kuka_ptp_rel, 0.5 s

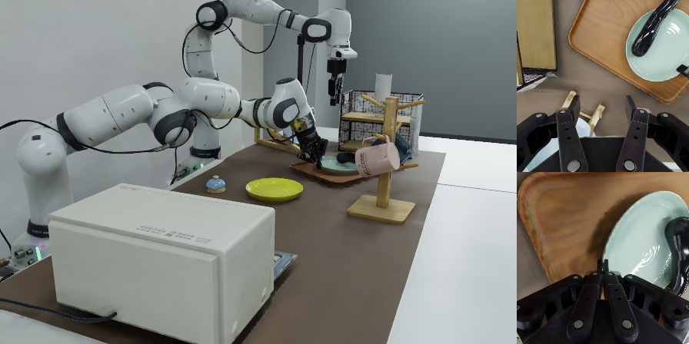R joints 40 66 30 -46 -36 131 -75, 522 313 31, 27 33 -91, 56 71 42, 3. L joints -12 -8 17 -115 1 109 8, 511 534 225, -1 -1 -100, 4 -100 1, 58. Camera 999 -1325 537, -38 87 -30, 92 40 0

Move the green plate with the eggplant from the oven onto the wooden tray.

R: PTP_REL {A1 -0.38, A2 -0.60, A3 0.18, A4 -0.87, A5 0.04, A6 0.40, A7 0.23}
R: GRIP(18.7)
L: GRIP(57.6)
